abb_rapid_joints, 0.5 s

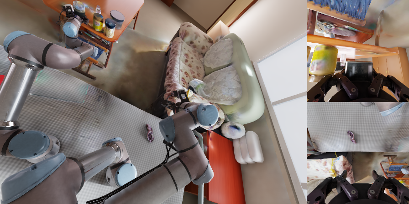R joints 46 -127 110 -95 -70 -41, 378 -284 284, 50 0 -87, -2 100 -1, 87. L joints 100 -27 59 -199 -80 -2, 945 578 45, 92 34 -22, -35 94 0, 85. Camera -6 -12 801, 55 -25 -79, 26 -85 45
T_ROB_R: MoveAbsJ [45.6,-126.6,109.9,-94.8,-69.6,-41.0], vmax, fine, tool0;
T_ROB_R: g_MoveTo 87.2;
T_ROB_L: MoveAbsJ [99.7,-26.5,58.6,-198.7,-79.6,-1.6], vmax, fine, tool0;
T_ROB_L: g_MoveTo 84.9;

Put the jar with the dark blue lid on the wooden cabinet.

T_ROB_L: MoveAbsJ [99.2,-32.2,67.2,-202.0,-79.0,-1.8], vmax, fine, tool0;
T_ROB_L: g_MoveTo 44.9;
